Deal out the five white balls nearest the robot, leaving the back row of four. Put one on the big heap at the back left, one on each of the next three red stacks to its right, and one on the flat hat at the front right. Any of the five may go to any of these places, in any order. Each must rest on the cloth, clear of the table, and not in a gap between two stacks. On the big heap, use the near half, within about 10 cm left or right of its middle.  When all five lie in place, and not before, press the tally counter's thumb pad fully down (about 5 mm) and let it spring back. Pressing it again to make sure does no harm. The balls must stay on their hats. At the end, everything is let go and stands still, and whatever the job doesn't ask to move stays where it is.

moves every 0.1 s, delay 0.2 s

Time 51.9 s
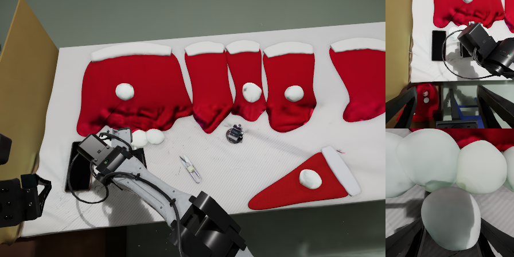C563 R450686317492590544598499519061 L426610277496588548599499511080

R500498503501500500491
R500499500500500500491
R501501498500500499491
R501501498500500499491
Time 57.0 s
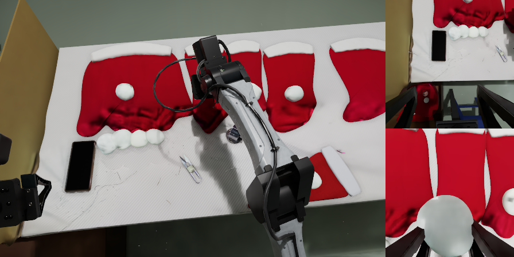C563 R514662367493586551599499514043 L426610277496588548599499511080

R502551506495495500500
R499549500493496500500
R499551498493497499500
R500547497493498499500
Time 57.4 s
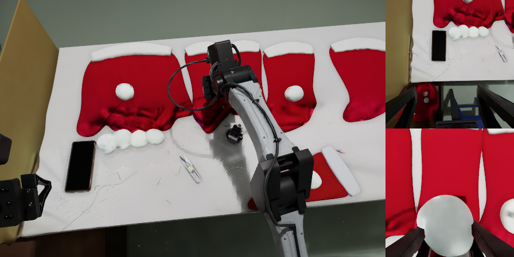C563 R517668373491584553599500517043 L426610277496588548599499511080

R500542496493499499500
R499538496493499499500
R499536497493499500500
R499536497494499500500
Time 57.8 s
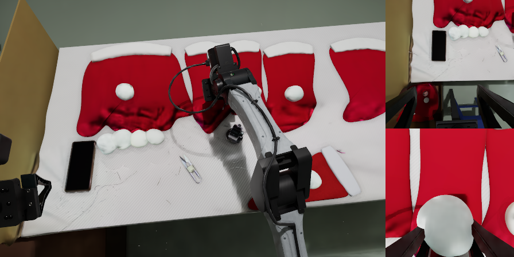C563 R517671373491585552598499518043 L426610277496588548599499511080

R499535497494499500500
R499529497495499500500
R500520497496500500500
R500510498
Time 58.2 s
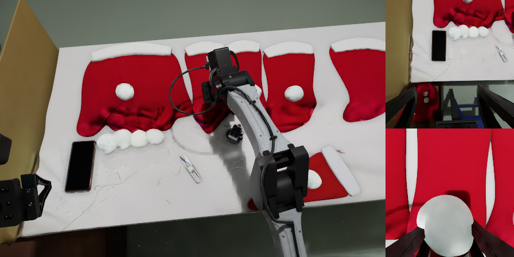C563 R517677372491587549598500518043 L426610277496588548599499511080

R500502500
hold
hold
R501500500500500500531
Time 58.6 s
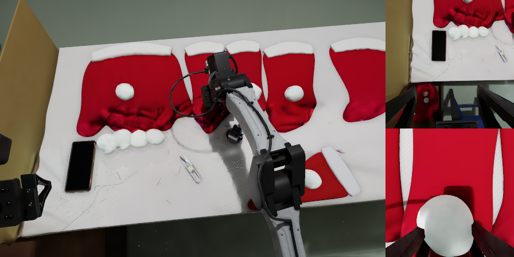C563 R517680372491588547598500518043 L426610277496588548599499511080

R500499500500500500531
R500500500500500500516
hold
hold
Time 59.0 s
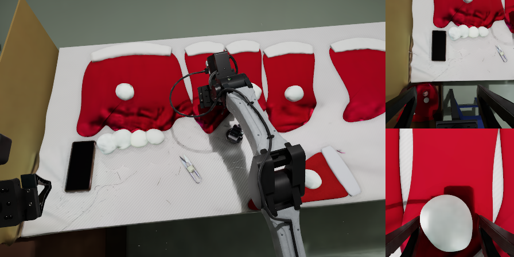C563 R517680372491588547598501518074 L426610277496588548599499511080

hold
R501490496
R502480492
R504459482498506500495
R506434474498511502495
R509419470501523504491
R512414468503532505491
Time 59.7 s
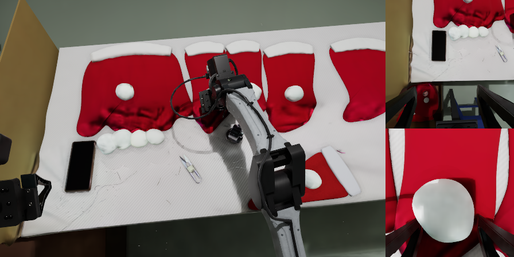C563 R519682364494593536599501515069 L426610277496588548599499511080

R518433459500538505491
R519459452497541504491
R519480453496537503491
R520487458497532502491
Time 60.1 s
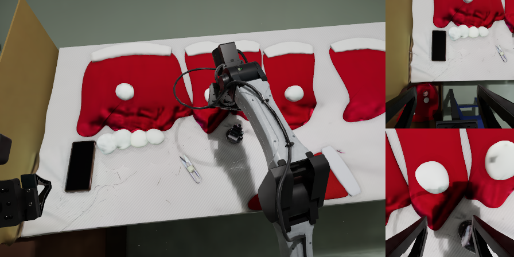C563 R525663352501594533598505482055 L426610277496588548599499511080

R519487472500524501491
R519484486503517501491
R517483496505510500491
R516484501506506499491
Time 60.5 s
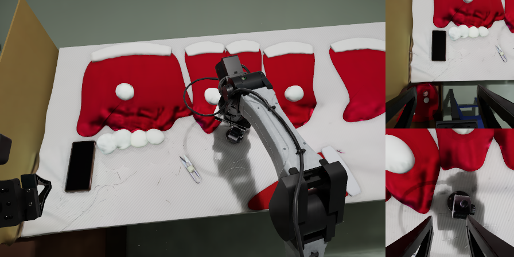C563 R530667340507597523590503457041 L426610277496588548599499511080

R512481502506504499491
R507479501506502499491
R505477501506502499491
R504477501506502499491
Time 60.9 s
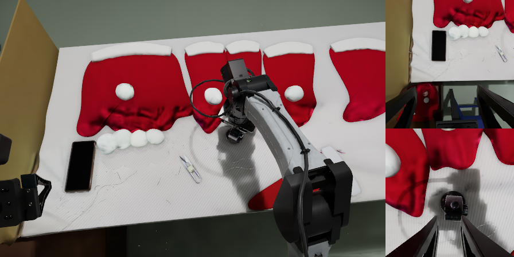C563 R533668340508597522589503454027 L426610277496588548599499511080

R504476501506501499491
R504476502506501499491
R504479502506501499493
R504488501504501498494
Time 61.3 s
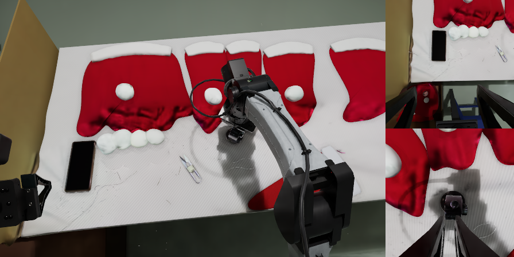C563 R533666340508597524588505454013 L426610277496588548599499511080

R503497500501501499495
R501503500499501499495
R500504500
R500504500
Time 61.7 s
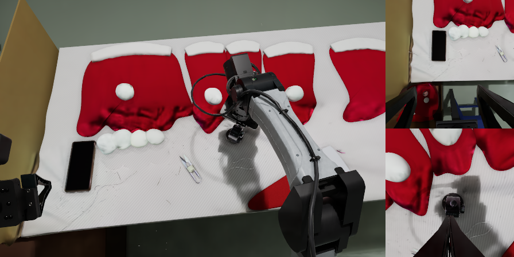C563 R534661340509596528588506453000 L426610277496588548599499511080

R500504500
R499504500
R499504500499500500506
R500504500
R500504500
R499504500
R499504500
R500503500
R500503500
R499502500
hold
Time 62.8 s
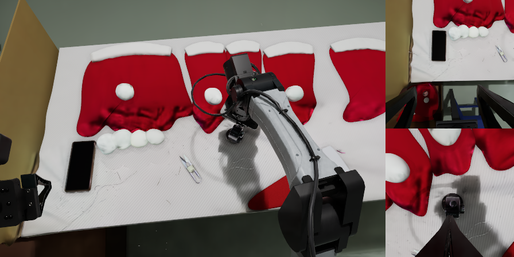C563 R534662340509596528588505452000 L426610277496588548599499511080

hold
hold
hold
hold
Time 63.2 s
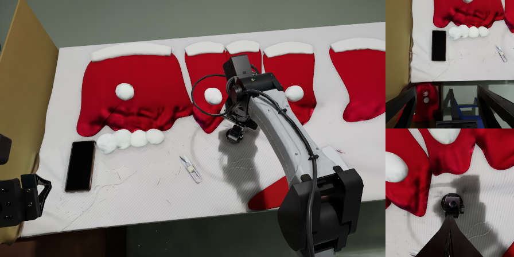C563 R534663340509596527588505452000 L426610277496588548599499511080

R502502503
R504504507499499500500
R506510508498499500500
R507514508497499500500
R504516505497499500500
R501515503497498500500
R499512502497498500500
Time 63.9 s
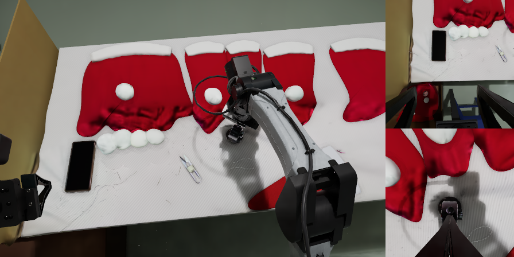C563 R536668342511597523587502451000 L426610277496588548599499511080

R499509502
R499504503
R499500502
R499499503
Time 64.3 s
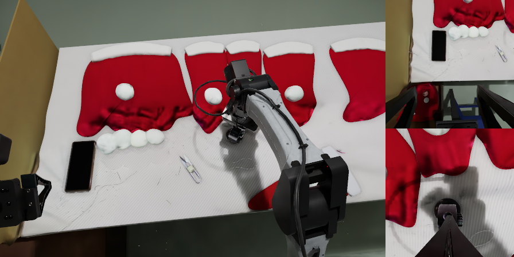C563 R536672341512597520587500451000 L426610277496588548599499511080

R499500503
R499499503
R499500502
R499500502
R499500502
hold
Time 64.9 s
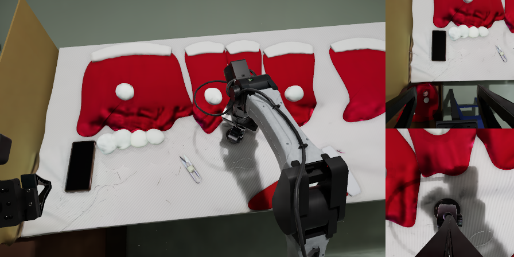C563 R536672342511597520588500452000 L426610277496588548599499511080

hold
hold
hold
hold
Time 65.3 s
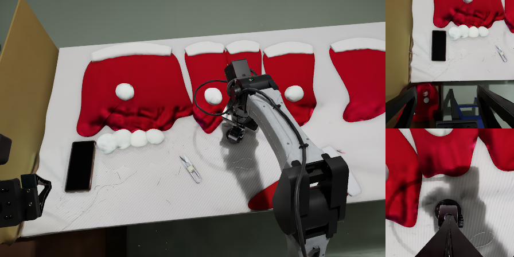C563 R536672342510597521588501453000 L426610277496588548599499511080

R500503499499500500500
R500506499498500500500
R500509499497500499500
R501511498497500499500
R501510498497500499500
R501509498
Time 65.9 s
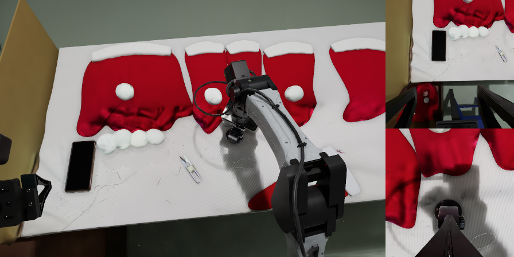C563 R536674342511598519588499453000 L426610277496588548599499511080

R501511498497500499500
R501513497496500499500
R501512497496500499500
R501509497497500499500
R501508496
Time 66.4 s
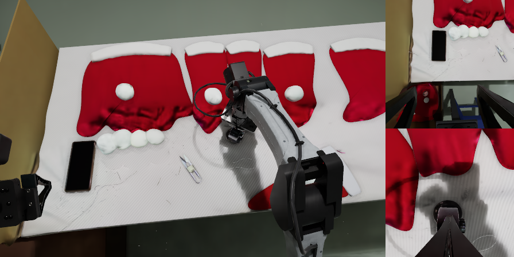C563 R536675342511598518588499453000 L426610277496588548599499511080

R501508496497500499500
R501509496497500499500
R501508496497500499500
R501508496497500499500
R501508496
R501508496
R500508496
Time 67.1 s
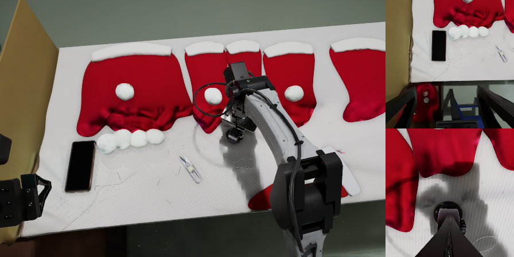C563 R536675342511598518588499453000 L426610277496588548599499511080

R501508496
R501509496497500499500
R501510496497500499500
R501511495496500499500
R501511495497500499500
R501511495497500499500
R501511495497500499500
R501511495497500499500
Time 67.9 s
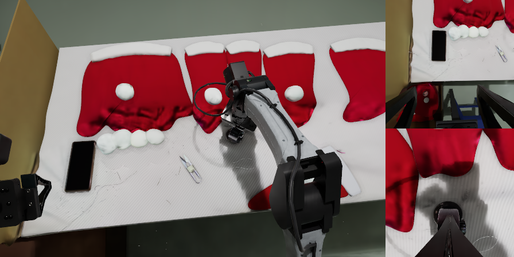C563 R536675342511598518588499453000 L426610277496588548599499511080

R501511495497500499500
R501511495497500499500
R501511495497500499500
R501511495497500499500
R500503497499500500500
R500495499501500500500
R500490501
R499485502503500500500
R499478504505500501500
R499472504507500501500
R500462501506500501500
R500452499506500501500
R503431492509497501540
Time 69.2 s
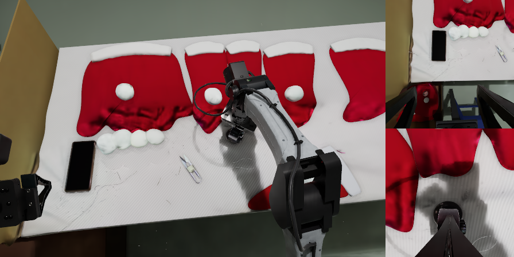C563 R536675342511598517588498453000 L426610277496588548599499511080

R506414487512493501540
R515403471515487501540
R523403458517482501540
R530414445516478500529
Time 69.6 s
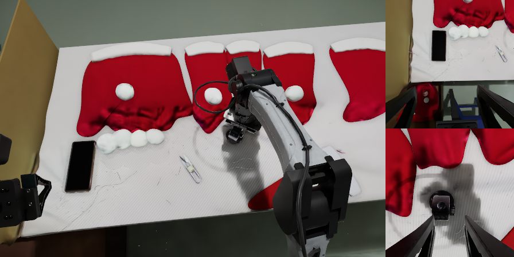C563 R538661336511598518590498457051 L426610277496588548599499511080

R530425442515475498509
R529434439513472497500
R527438439513471497500
R527440437512472497500
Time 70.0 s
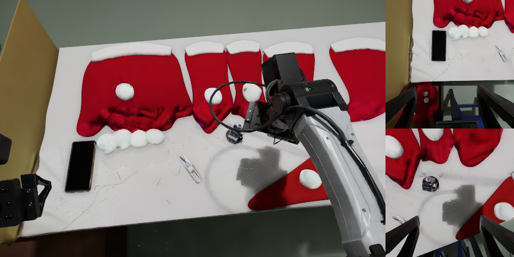C563 R549637318506594532597502477079 L426610277496588548599499511080

R525442436511473497500
R518452446509477498500
R512460456508480498500
R505470471507485499500
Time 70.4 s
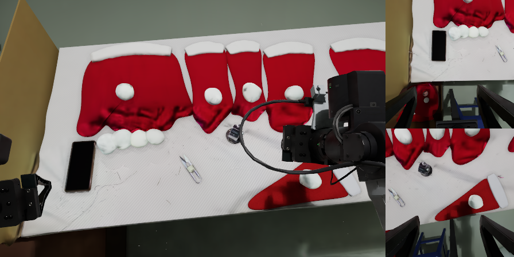C563 R561621299501592540600500498079 L426610277496588548599499511080

R501472481508489500500
R497476488509493500500
R496479491509495501500
R496480492508497501500
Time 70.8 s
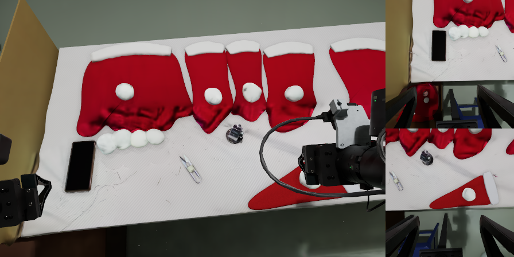C563 R563617293497592539600499509079 L426610277496588548599499511080

R497481493508498501500
R497482493508499500500
R497482493507499500500
R497484494506499500500
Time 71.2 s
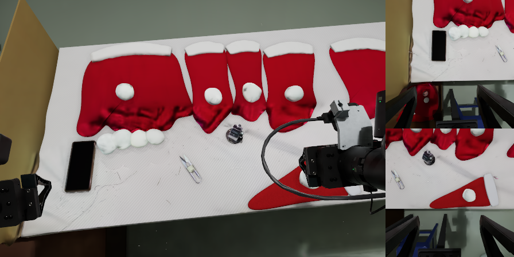C563 R563616292496591540599499511079 L426610277496588548599499511080

R497490497504499501500
R498498498
hold
hold
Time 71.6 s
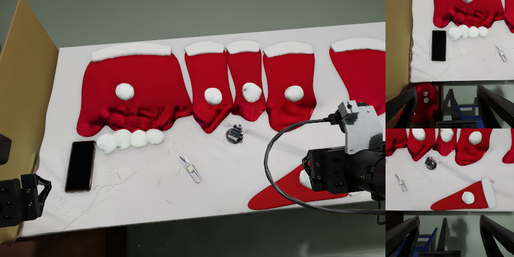C563 R562612291496589546599499512079 L426610277496588548599499511080

hold
hold
hold
hold
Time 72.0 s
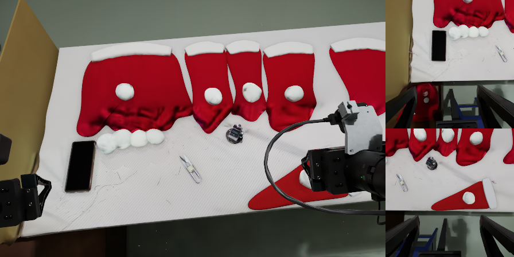C563 R562612291495589546599499512079 L426610277496588548599499511080

hold
hold
hold
hold
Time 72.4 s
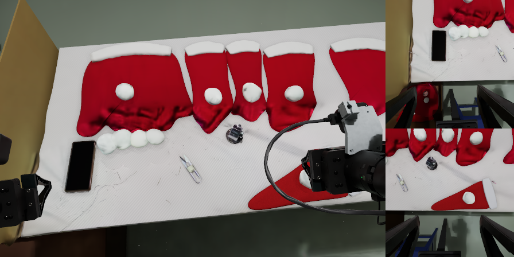C563 R562612291495589546599499512079 L426610277496588548599499511080

hold
hold
hold
hold
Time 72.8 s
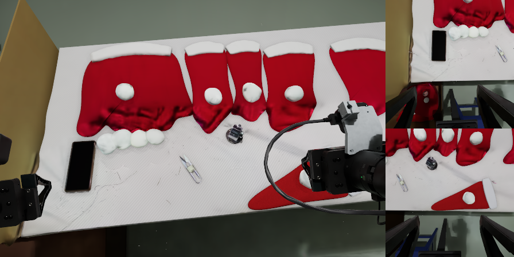C563 R562612291495589546599499512079 L426610277496588548599499511080

hold
hold
hold
hold
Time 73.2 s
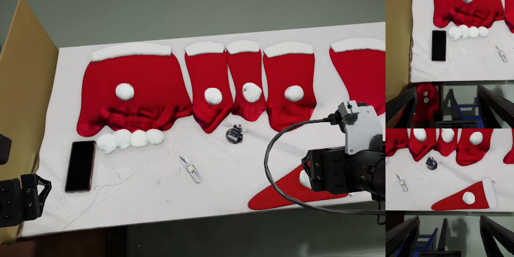C563 R562612291495589546599499512079 L426610277496588548599499511080

done
